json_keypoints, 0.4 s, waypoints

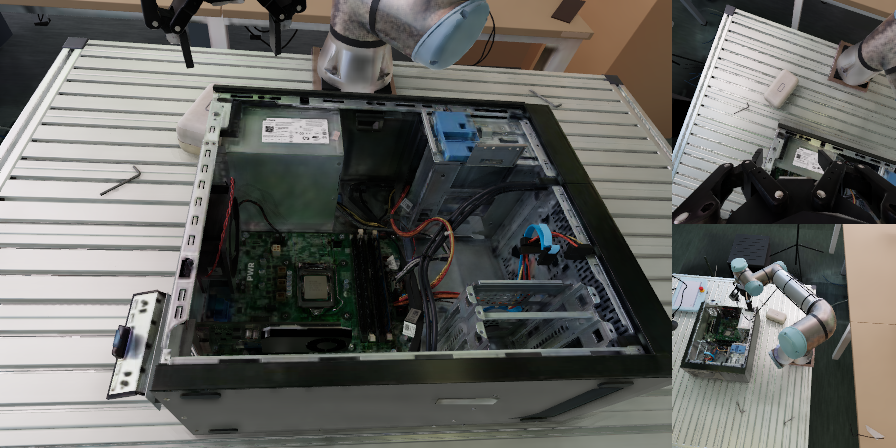R 330 -186 234, -3 2 -100, -31 95 3, 88. Camera 735 -123 484, -59 11 -80, 5 99 10
{"arm": {"points": [333.4, -188.3, 353.5, 346.8, -236.9, 232.0, 313.5, -134.7, 235.1]}}

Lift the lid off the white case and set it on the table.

{"arm": {"points": [230.0, -233.9, 333.7, 272.2, -265.7, 213.3, 187.2, -199.8, 214.1]}}
